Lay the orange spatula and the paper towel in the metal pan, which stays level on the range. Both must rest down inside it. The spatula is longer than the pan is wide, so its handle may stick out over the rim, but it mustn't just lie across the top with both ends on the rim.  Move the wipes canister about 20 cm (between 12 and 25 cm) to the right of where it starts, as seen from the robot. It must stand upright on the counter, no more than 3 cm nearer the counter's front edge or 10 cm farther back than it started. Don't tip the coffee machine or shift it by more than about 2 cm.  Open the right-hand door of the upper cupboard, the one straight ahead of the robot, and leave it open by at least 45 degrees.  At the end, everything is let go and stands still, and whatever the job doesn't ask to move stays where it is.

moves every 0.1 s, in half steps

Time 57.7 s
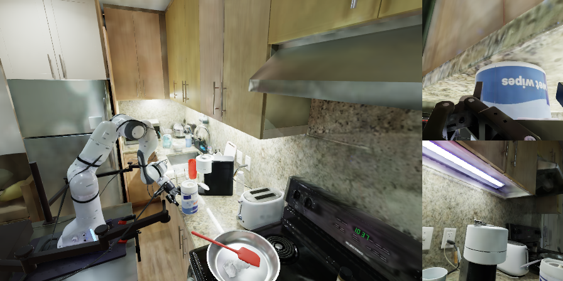C518 R456708541568567470540501592085e394562503

R496514501
R499508503
hold
hold
hold
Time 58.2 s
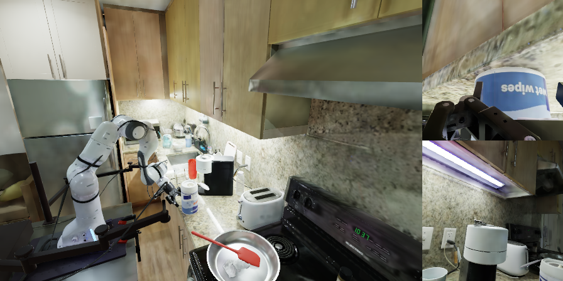C518 R455710541568567470540500592085e394563504

hold
hold
hold
R510502493
R521504487
R531508480
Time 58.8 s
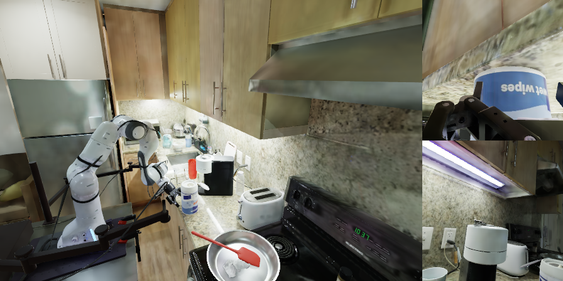C518 R457710540569567470540500592085e394563504

R537512478
R538512474501510502500
R537514472501518502500
R535512470501528502500
R534512462501536502500
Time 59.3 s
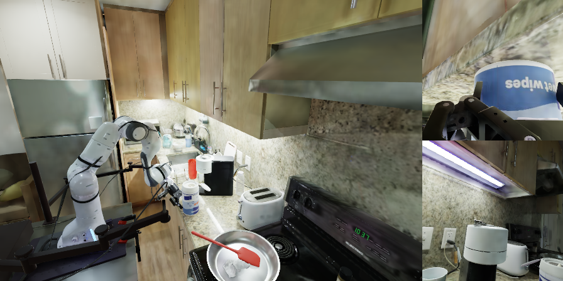C518 R463710536567567467546498589085e396564503

R536510453499542503500
R537510445497546503500
R538510434495540504500
R538510427493530504500
R536508420494520506500
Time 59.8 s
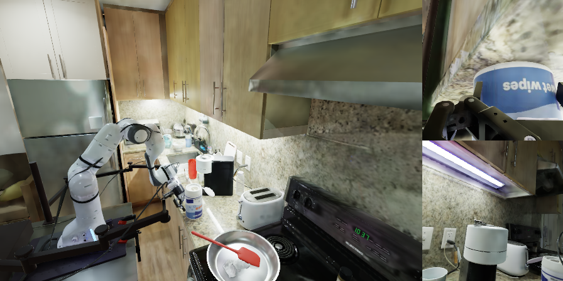C518 R471710527558567454565496576085e400567502

R532508415494512506500
R530508413494508506500
R526508415495504506500
R524506415495500506500
R523504413497500505500
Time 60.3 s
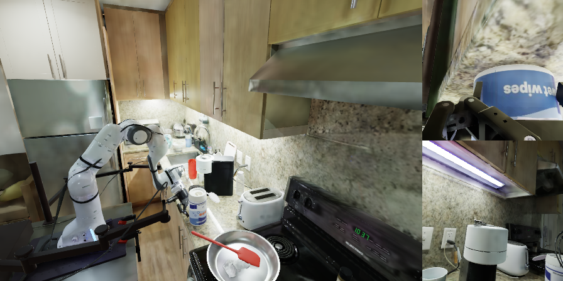C518 R479711513556566450568498573085e403567498

R521502418497500505500
R517498426
R510496436
R501494456
R499492463
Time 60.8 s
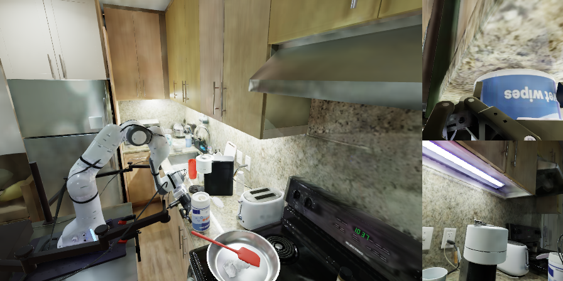C518 R484713503556566450568498573085e406567494

R496490468
R498490467
R498490465
R498490465
R498490465
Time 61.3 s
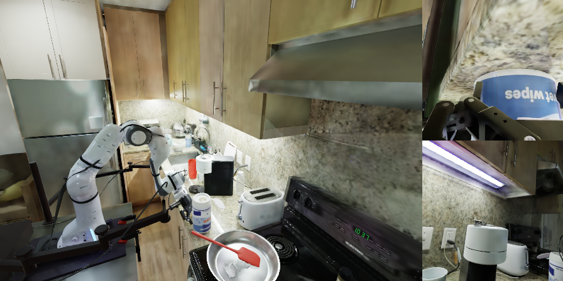C518 R485713500556566450568499573085e406567493

R498490467
R496490472
R493490477
R490490482
R489490485
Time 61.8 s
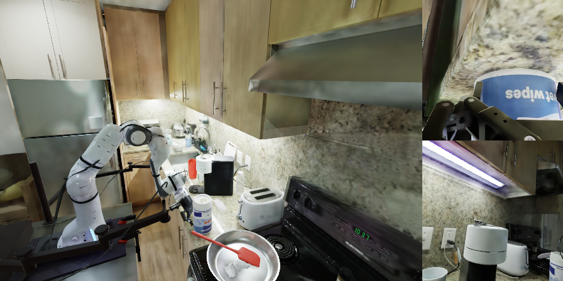C518 R486712497555566450568499573085e407567492

R490492486
R491492490
R494494495
R498498501
hold
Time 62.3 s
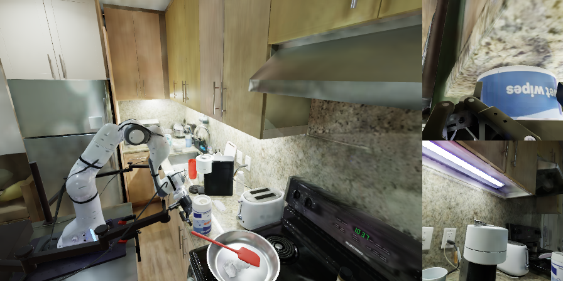C518 R485711495555567450568499573085e406565490

R501502504
R501502504
R501502504
hold
hold
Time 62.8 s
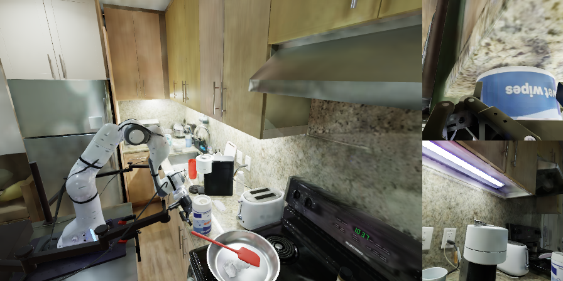C518 R485711496555567450568500573085e406565490

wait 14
R482484516
R464462534
R441430554
R422400566
R420366558501492502500
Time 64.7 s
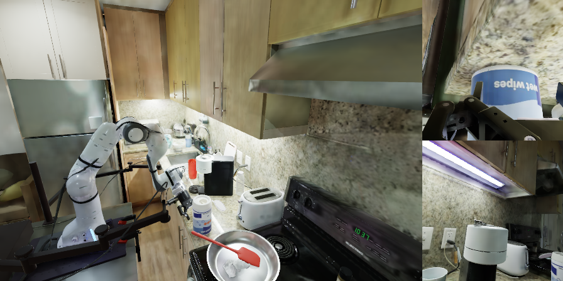C518 R479705505554567450568500573085e401561490

R422346547501484504500
R442330522502476506495
R455322503502472506495
R463324497504468507494
R465328494507466508500
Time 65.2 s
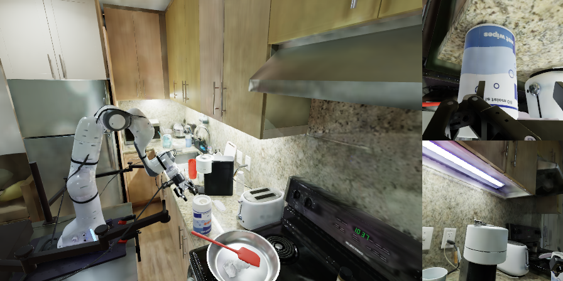C518 R475677513560569459555502583079e382545482

R467332494507466510500
R467334494507466510500
R467334495507466510495
R468336499507464510495
R468344499507466508494
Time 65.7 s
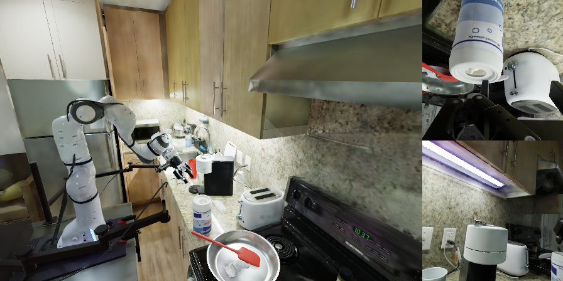C518 R474647515563573473536503593073e360535469

R470352499509466508500
R474400496508476504500
R475446495507486502500
R474484498505492503500
R477506501506496505500
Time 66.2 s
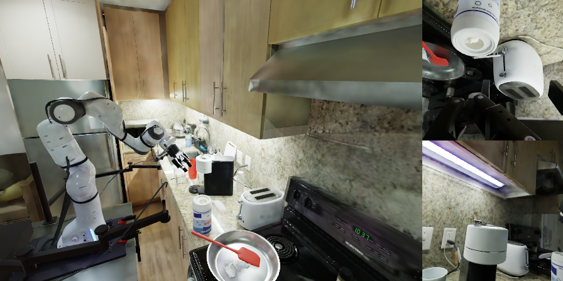C518 R472631515564574481525503597071e347534461

R482508503507498502500
R484504503507498502500
R488500502
R490496501
R494494500
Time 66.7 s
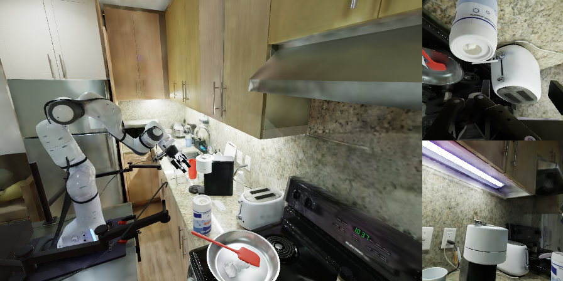C518 R470632515563576483524501597071e347534460

R496494499
hold
hold
hold
hold
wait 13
